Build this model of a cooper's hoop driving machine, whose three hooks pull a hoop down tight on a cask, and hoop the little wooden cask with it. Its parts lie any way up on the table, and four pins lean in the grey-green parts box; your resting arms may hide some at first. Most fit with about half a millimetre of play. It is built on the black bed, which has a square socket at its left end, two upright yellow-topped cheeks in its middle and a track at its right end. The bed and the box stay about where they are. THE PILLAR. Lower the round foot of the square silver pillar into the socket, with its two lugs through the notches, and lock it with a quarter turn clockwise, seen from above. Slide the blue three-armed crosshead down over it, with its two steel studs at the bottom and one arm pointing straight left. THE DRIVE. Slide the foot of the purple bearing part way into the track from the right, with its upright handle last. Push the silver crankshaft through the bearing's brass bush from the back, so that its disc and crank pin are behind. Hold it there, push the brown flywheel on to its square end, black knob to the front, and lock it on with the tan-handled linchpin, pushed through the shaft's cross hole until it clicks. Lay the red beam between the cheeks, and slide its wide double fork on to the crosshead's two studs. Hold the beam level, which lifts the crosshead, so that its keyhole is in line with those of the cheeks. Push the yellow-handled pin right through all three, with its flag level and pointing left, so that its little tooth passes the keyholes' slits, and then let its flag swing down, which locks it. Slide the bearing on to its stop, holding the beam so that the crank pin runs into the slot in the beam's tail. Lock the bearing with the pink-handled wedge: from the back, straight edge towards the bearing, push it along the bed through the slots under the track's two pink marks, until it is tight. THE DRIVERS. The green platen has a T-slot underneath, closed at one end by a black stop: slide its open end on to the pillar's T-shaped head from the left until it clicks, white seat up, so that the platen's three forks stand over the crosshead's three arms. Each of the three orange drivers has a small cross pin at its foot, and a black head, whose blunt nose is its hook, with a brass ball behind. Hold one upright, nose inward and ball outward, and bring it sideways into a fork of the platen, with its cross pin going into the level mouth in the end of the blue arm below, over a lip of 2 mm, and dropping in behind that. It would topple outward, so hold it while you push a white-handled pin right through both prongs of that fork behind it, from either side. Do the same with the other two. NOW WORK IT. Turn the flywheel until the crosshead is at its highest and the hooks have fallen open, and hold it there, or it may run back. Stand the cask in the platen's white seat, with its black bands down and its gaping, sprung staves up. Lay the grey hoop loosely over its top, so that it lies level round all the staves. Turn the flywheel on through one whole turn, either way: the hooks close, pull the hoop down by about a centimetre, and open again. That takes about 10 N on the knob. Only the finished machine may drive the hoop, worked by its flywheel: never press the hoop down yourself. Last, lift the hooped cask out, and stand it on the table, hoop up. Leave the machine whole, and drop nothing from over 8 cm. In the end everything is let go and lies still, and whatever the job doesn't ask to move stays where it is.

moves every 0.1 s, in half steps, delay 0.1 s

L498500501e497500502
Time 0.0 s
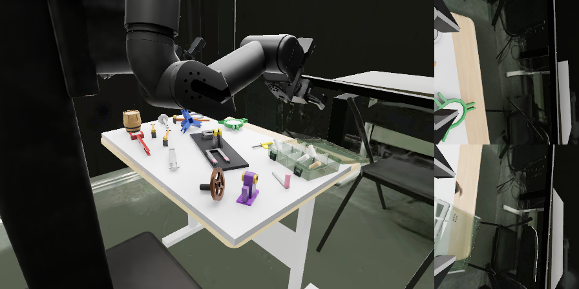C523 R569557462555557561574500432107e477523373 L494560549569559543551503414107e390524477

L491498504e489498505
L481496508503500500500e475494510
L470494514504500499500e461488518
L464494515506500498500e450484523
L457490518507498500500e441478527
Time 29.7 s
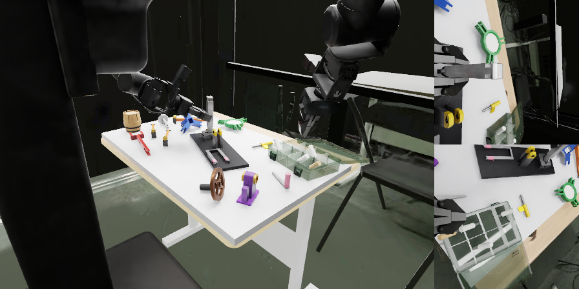C523 R558568432485590540599510513000e547450361 L491577495582550528532500405020e388505522

L499512498
L499514498
L499512498
hold
hold
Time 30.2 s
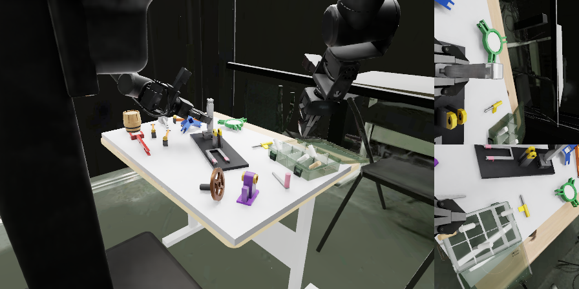C523 R558568432485590540599510513000e547450361 L491579494582549528532500405020e388507521

hold
L499506498500498497490
L499512498
L499516498
L500514500
L500508500
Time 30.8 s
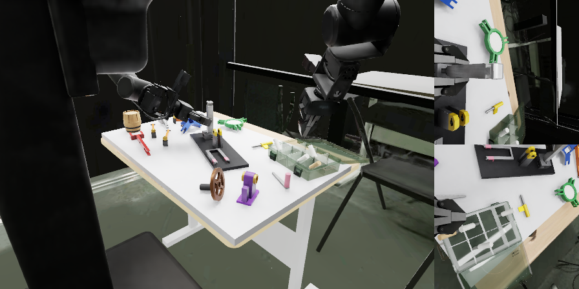C523 R558568432485590540599510513000e547450361 L491582494583548529533499406020e389508520

hold
hold
hold
L500500500499516498490
L500500500499532498490
L498500501500538500490
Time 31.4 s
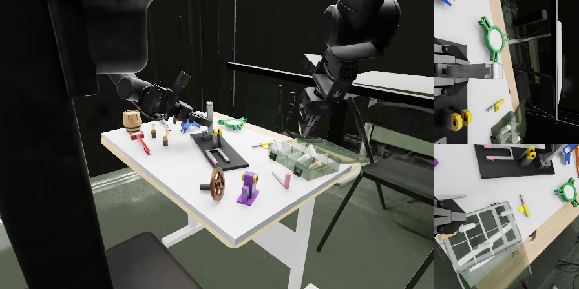C523 R558568432485590540599510513000e547450361 L491582494585548522526498403020e388507521

L498500501503536500490
L500500503503536500490
L500500503500538500490
L500500503500538500490
L500500503500536500490
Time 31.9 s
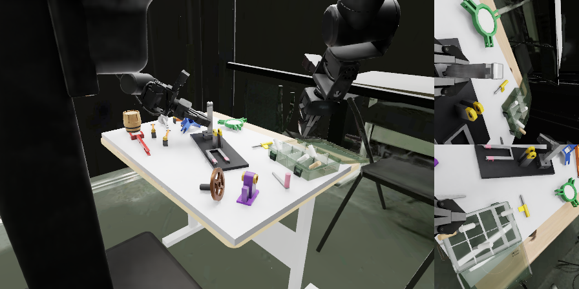C523 R558568432485590540599510513000e547450361 L491582495588548492492498400020e387500528

L500500503500536500490
L500500503502536499490
L501500502502536499490
L501500502500536500490
L501500502500536500490
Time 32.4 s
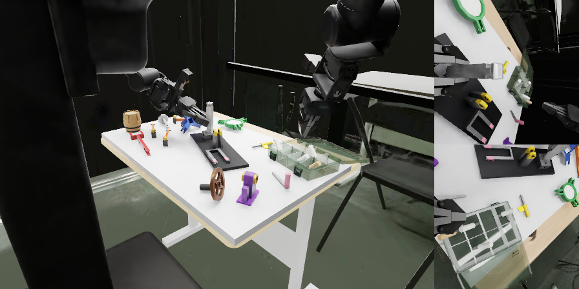C523 R558568432485590540599510513000e547450361 L491582495580547464460498408020e391496532

L501500502502536499490
L501500502502536499490
L501500502502536499490
L502500503500536500490
L504500502500536500490
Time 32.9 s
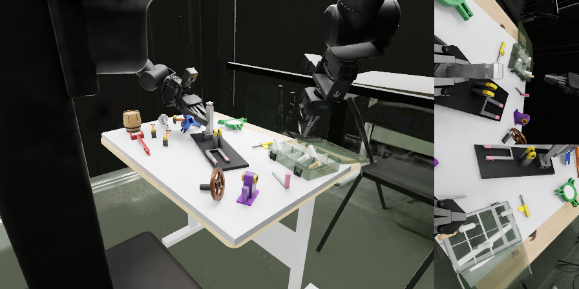C523 R558568432485590540599510513000e547450361 L491582495564547440432499426020e398497533

L504500502502536499490
L504500502502536499490
L504500502502536499490
L504500502502536499490
L504500502500536500490
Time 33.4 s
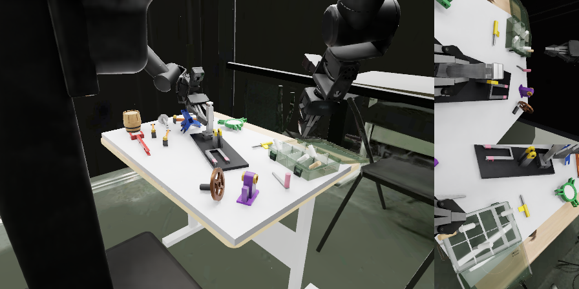C523 R558568432485590540599511513000e547450361 L491582495541547422412499453020e411500531

L506500501500536500490
L507498503502520499514
L507498503502504499512
L504498502500500500510
hold
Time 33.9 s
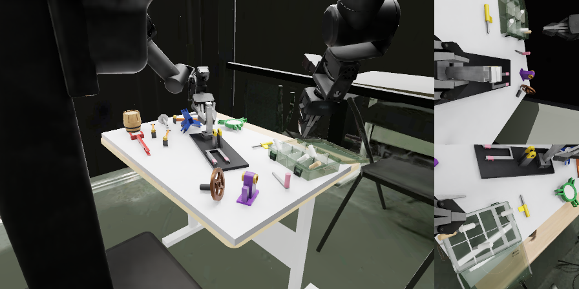C523 R558568432485590540599511513000e547450361 L491582495525547415404499471029e422503526

hold
hold
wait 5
L496492515
L491484529
L486476546
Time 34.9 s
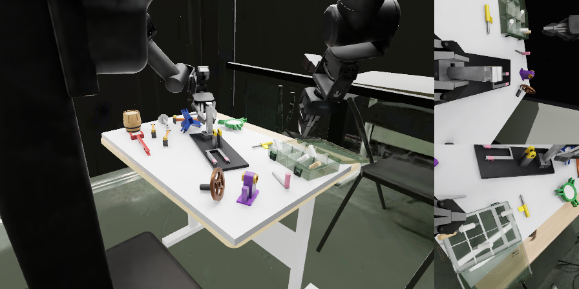C523 R558568432485590540599511513000e547450361 L491581497525547415404498471031e421502527

L485468555
L486476549513496508500
L487484536524494517500
L483482524527496520500
L481482521527496520500
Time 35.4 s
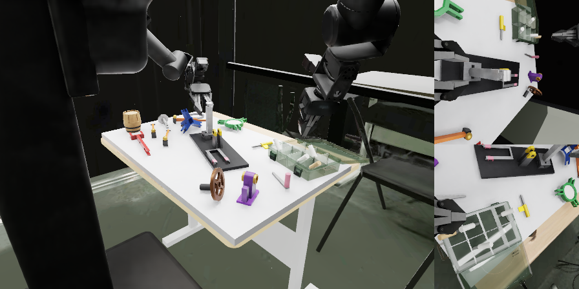C523 R558568432485590540599511513000e547450361 L487576508523558422406493467031e414492536

L478482521528494519500
L481482521528492519500
L479484519527492518500
L479484519527494518500
L475486520528492519500
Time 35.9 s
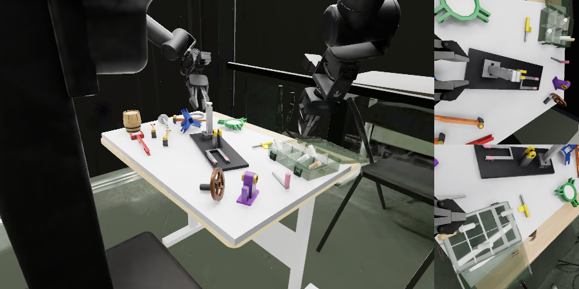C523 R558568432485590540599511513000e547450361 L482573514515579441411485457031e406478544

L478486521530490518500
L477488519529490516500
L477488516530492515500
L475492517530492515500
L475492517529490514500
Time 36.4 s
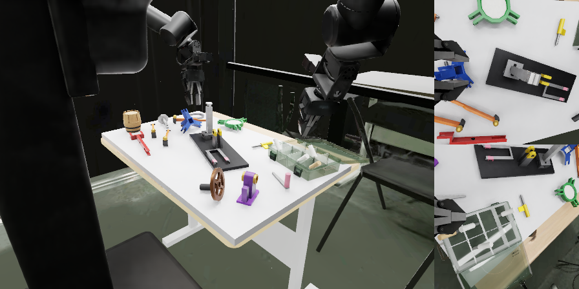C523 R558568432485590540599511513000e547450361 L475571520505594466419484444031e404471546

L475498517529490514500
L476500515529490514500
L486500505517494507500
L488502504515496507500
L485506510520492508500
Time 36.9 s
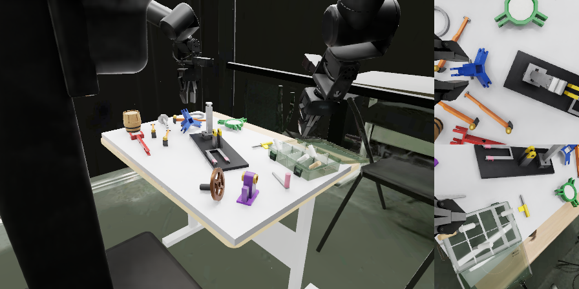C523 R558568432485590540599511513000e547450361 L470571525497599489425490434031e407470547

L488506504517494507500
L493504500508498504500
L496506501508498501500
L493510505514496502500
L493512500513494505500
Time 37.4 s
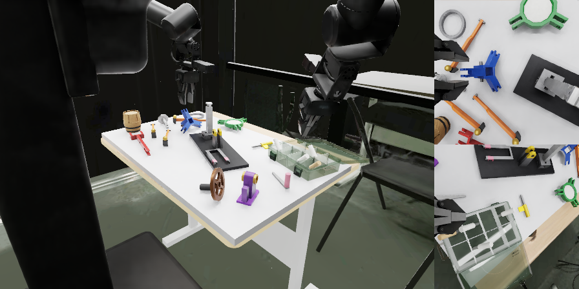C523 R558568432485590540599511513000e547450361 L467572528492600502429496429031e411472546

L494512502513494505500
L496508501510496503500
L498504497
Le508494501
Le508492501
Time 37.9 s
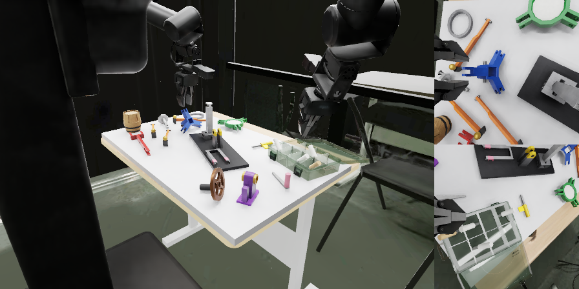C523 R558568432485590540599511513000e547450361 L466574528489599509432499427031e415475544

hold
hold
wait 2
L497528502
L493556505
L488560504502500503500
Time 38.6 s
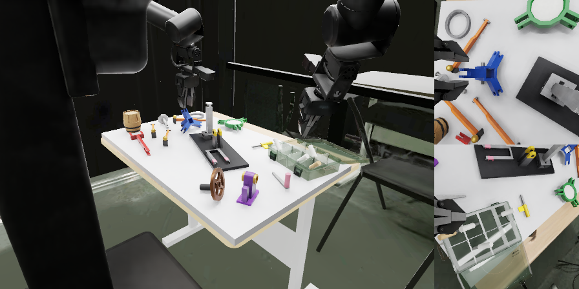C523 R558568432485590540599511513000e547450361 L467577528490599509432500427031e416475544

L488550501
L497528500501502502468
L496512501501500502468e507496500
L500502500500500500480
L500500500500500500482
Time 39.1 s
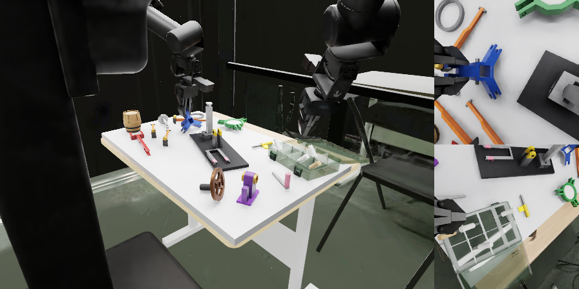C523 R558568432485590540599511513000e547450361 L465585529488599511432500427018e418479543

L500500500500500500482
L500500500500500500482
L500488500
L499476498
L498458501
L501446502
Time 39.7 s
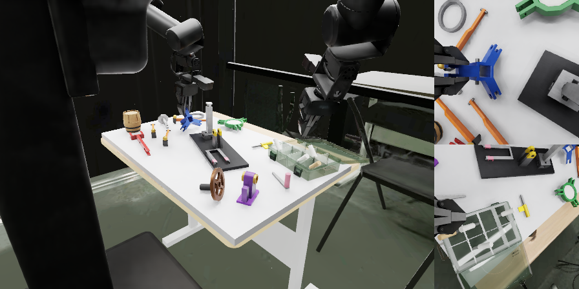C523 R558568432485590540599511513000e547450361 L464582528488599510432499427018e417476543

L511442495487506492490
L520444486475514488490e466432524
L519446489472516488490e462434519
L521448485471516486490
L523450481472516485490
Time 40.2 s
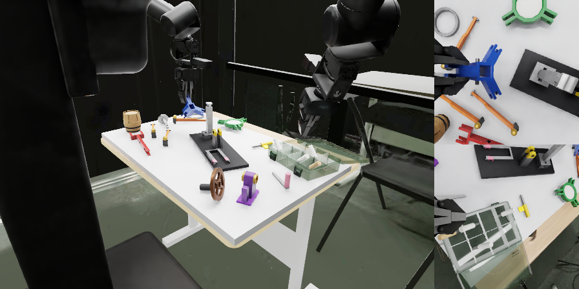C523 R558568432485590540599511513000e547450361 L468569524496600492425492435018e411465548

L525454477472514485490
L529456475473514482490
L530460476473514482490
L532460473473514482490
L535462473473514480490
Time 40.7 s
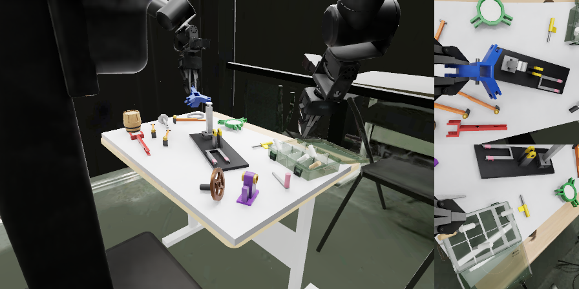C523 R558568432485590540599511513000e547450361 L474559517505595468416487448018e402460548

L535468470473512480490
L532474470475512481490
L521486481485508489490
L519492482488506489490
L520492476485506489490
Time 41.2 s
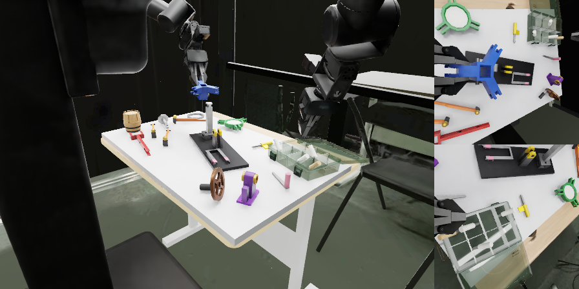C523 R558568432485590540599511513000e547450361 L482551510515584448409492460018e400462548

L519494479485506489490
L516498484489504491490
L511504488493504493490
L509506489493504493490
L510508490493504493490
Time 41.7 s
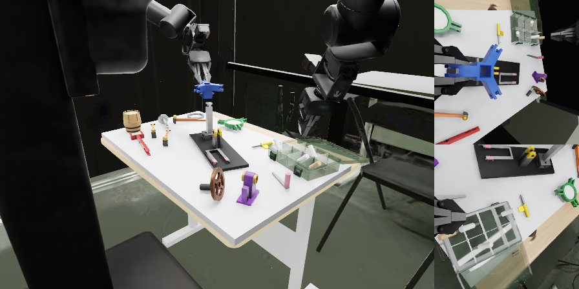C523 R558568432485590540599511513000e547450361 L487550505520576438406496465018e402465548

L510508493493502493490
L509508491493502493490
L509508491494502495490
L507504495
hold
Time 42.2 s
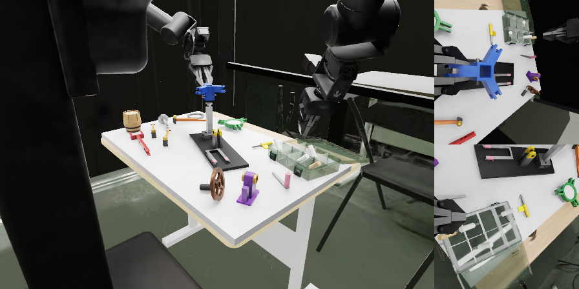C523 R558568432485590540599511513000e547450361 L489552503522571433405499468018e404468547

hold
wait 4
L497506500
L494512499503500500490
L494514499
L496512498
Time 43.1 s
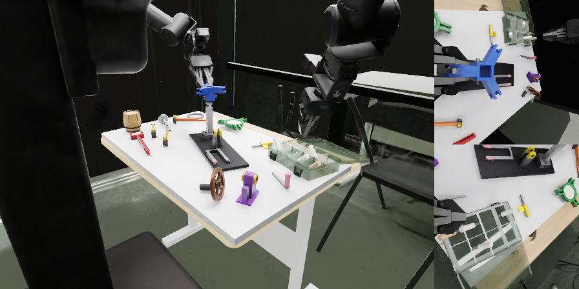C523 R558568432485590540599511513000e547450361 L489553503523571434405500467018e404469547

L497510500
L497510500
L496510501
L496512501
L498512501
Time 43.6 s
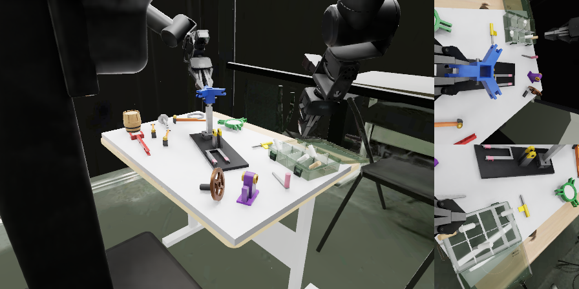C523 R558568432485590540599511513000e547450361 L489555503523571434405500467018e405469547

L497508500
L497504500
L497504500
L497504500
L497504500
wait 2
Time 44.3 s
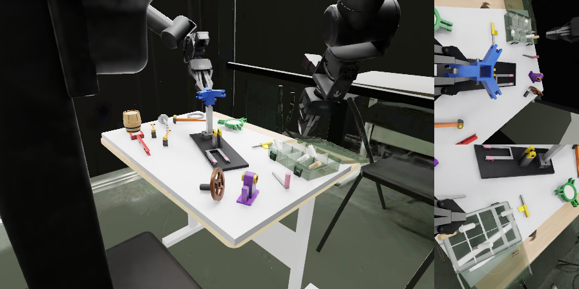C523 R558568432485590540599511513000e547450361 L488556503523571434405500467018e405470547

hold
L498508501503500500490
L500514500
L500512500
L500508500
L500508503
L500510500
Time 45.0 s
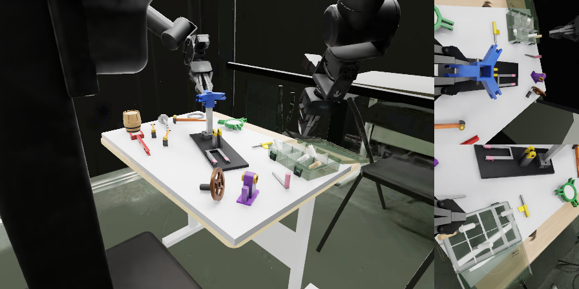C523 R558568432485590540599511513000e547450361 L488559503522572435405500468018e406471546

L500510500
L500510500
L500510500
L498506501
hold
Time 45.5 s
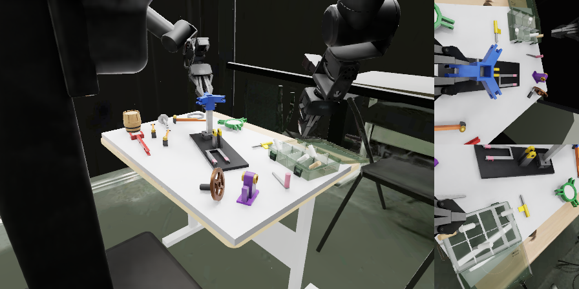C523 R558568432485590540599511513000e547449361 L488561503522572435405500467018e407472546

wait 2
R477502485487508502500 L501512502
R454502469476516505500 L501524502
R437498466473516507500 L500540500
R437496463472516505500 L498552501
R437496463472516502540 L497558502
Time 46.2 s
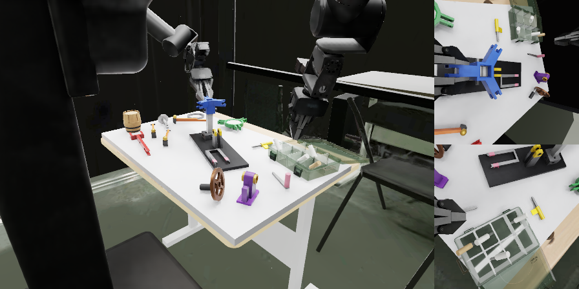C523 R549569425486596526599515499000e548448361 L489566502523572434405500468018e409475545

R437498463472518502540 L497558502
R437502463472518502540 L498556501
R437506463474516501527 L498556501
R438512461472518502514 L500546500
R437516459471518501506 L500536500
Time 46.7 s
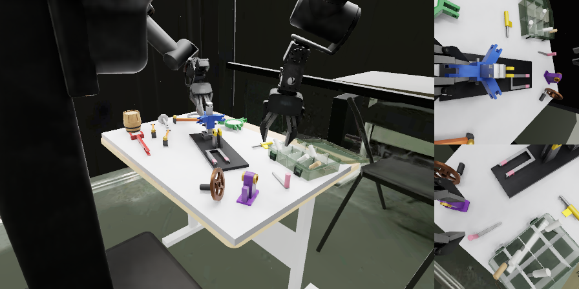C523 R535569416488599506597513479048e549447364 L488579503522572434405500468018e414482542

R441524458472518498500 L501518502500500500514
R441530458472518498500 L501506502500500500512
R451540461472518498500 L501500502500500500510
R461546466476516497500
R478532479485508496500
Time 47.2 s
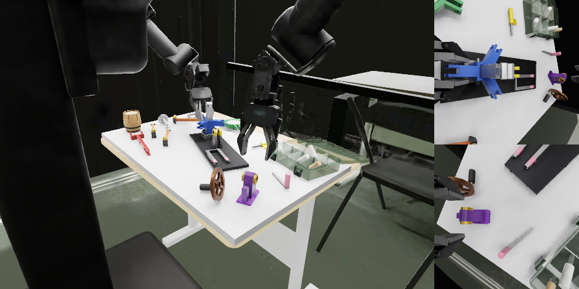C523 R521576405488597481591503458054e551453374 L488583503522572435405500468028e416485540

R489514491493502500500 L498486511
L494476519
L497480520
L499482516
L498482514
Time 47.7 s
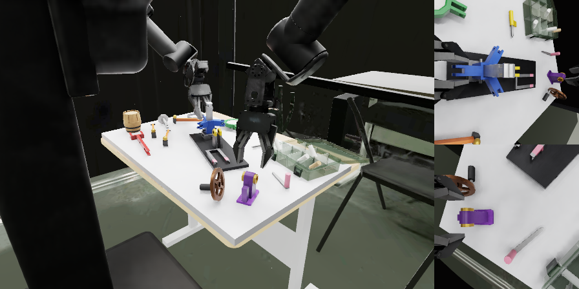C523 R519579403488597477590500455054e551456377 L487581505522572435405500468028e414483541

L497482517
L499484513
L499484513
L501484512
L499486513
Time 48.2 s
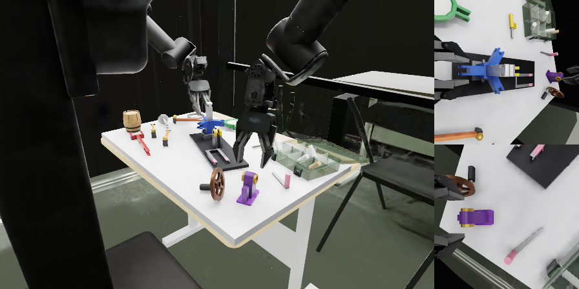C523 R519579403488596477590500456054e551456377 L486577508522572435405500468028e412481542

L500488510
L500492507
L501494502
L503496500
hold
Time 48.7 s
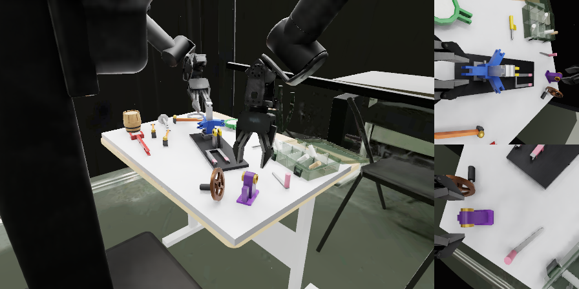C523 R519579403488596477590500456054e551457377 L486575510522572435405500468028e411480543

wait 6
R499514496e500508503
R498540490e499524508
R498546487e498530511
R496526491e499516506
R499508498
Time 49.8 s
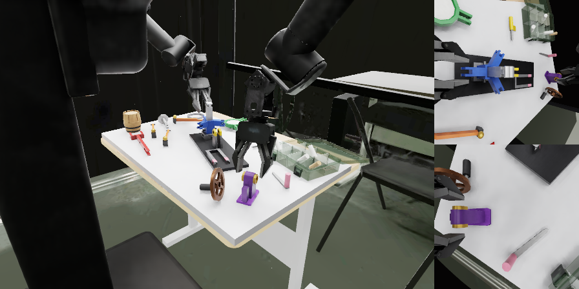C523 R518585402488596476590500455054e551460379 L486575510522572435405500468028e411480543

hold
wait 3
R499516496
R497534492
R496524491500500500460
R497508495500500500460
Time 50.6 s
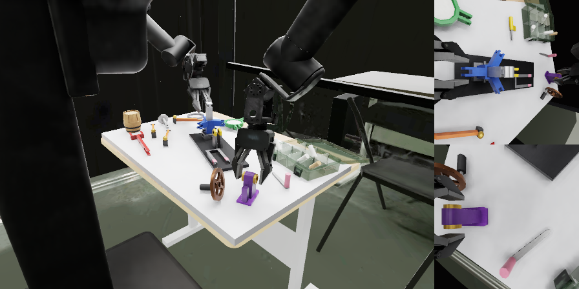C523 R518589401488597477590500455054e550463380 L486575510522572435405500468028e411480543

R499500498500500500460
R499500498500500500466
R499500498500500500465
R499500498500500500465
R499488498
R499476498
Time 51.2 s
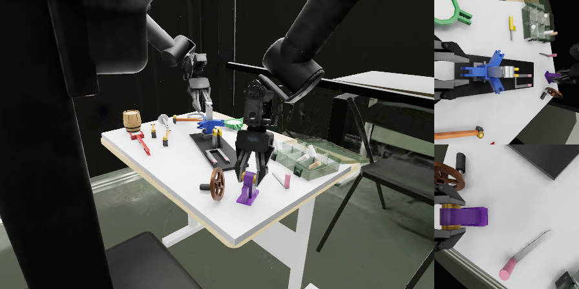C523 R518590401488597477590500456036e550464380 L486575510522572435405500468028e411480543

R502456499
R502446499
R496436512502486499490
R492432523503470498490
R482440544504462499490
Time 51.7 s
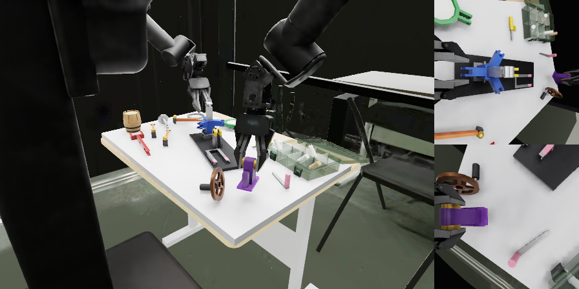C523 R517578401490597476592500462036e551457377 L486575510522572435405500468028e411480543

R479450557503460500490
R473474566503460500490
R472494568502460499490
R480502541500476500490
R483516539500478500490
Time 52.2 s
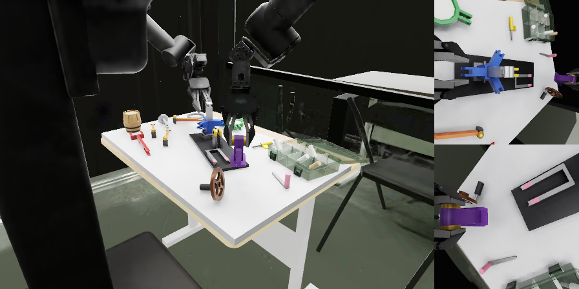C523 R511570416498597477600500494036e551453394 L486575510522572435405500468028e411480543

R480528544499470498490
R479522539500476500490
R486524525498480501490
R492530520497478500490
R488530525497480500490
